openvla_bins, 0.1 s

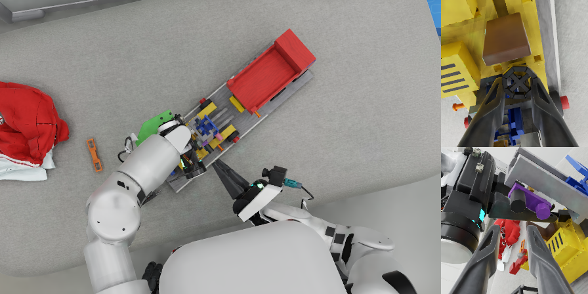R 3 36 905, -65 -75 5, 36 -26 90, 19. L -80 -21 959, 3 -5 100, -45 -89 -3, 19. Camera 1023, 1 -9 -100

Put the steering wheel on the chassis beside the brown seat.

128 128 128 128 128 128 124 128 128 128 128 128 128 0
